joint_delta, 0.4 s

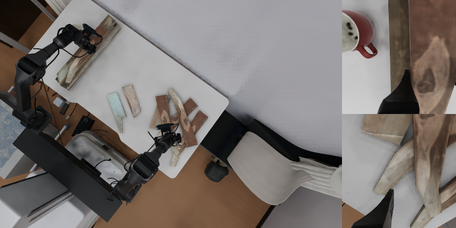R joints -6 122 -55 2 27 -52, 315 -332 76, -2 0 -100, 72 -69 -2, 99. L joints 4 134 -104 3 62 1, 468 334 159, 2 2 -100, 0 -100 -2, 61. Camera 356 -325 1443, 7 5 -100, 59 -81 0

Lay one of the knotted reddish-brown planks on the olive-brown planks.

R477516479500506457501 L545534436493538575460
